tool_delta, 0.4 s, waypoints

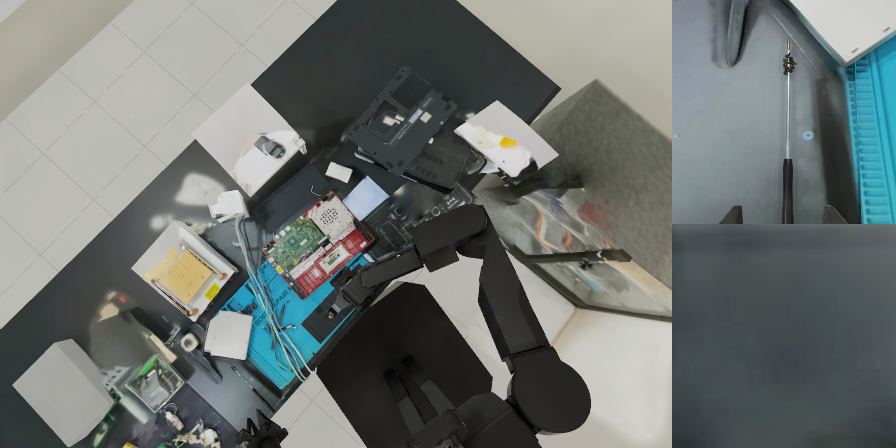R 48 1146 -50, -1 100 -1, -72 0 69, 76. L -215 1072 -385, -50 71 50, 70 0 71, 30. Camera 1194, 0 99 12, 100 0 0

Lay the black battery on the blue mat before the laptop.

R504503520500499499458 L500500500499500501501
